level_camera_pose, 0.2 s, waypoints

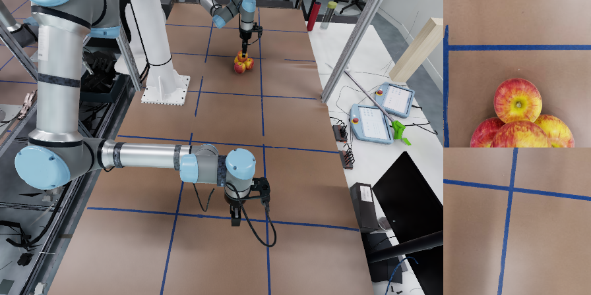R 53 793 274, -1 100 -5, 2 -5 -100, 88. L 160 881 1367, 0 100 0, -8 0 -100, 87. Camera 996, 1 82 57, 100 -1 0
R513698319499600495502495400088 L540720592500600500492500400087

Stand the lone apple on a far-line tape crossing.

L540727592500600500491500400084
